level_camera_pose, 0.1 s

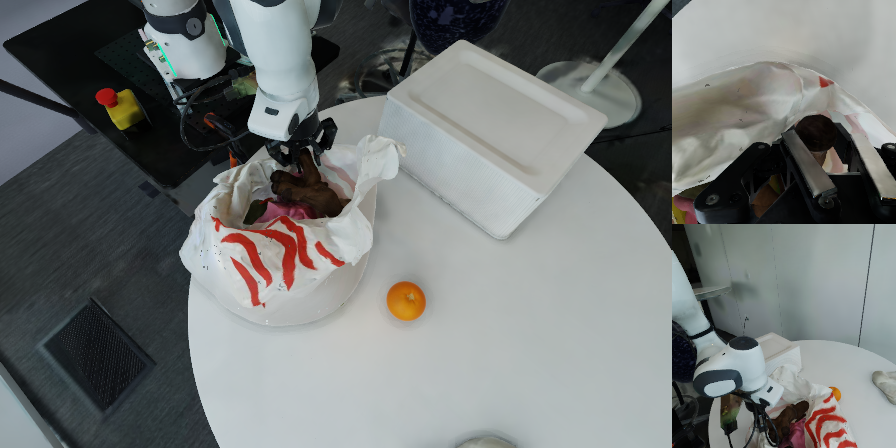R -61 528 411, 6 100 3, 91 -7 40, 40. Camera 614, 0 89 45, 100 0 0
R485632353506600503591493540040

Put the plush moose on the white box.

R484632352506600503590493542000
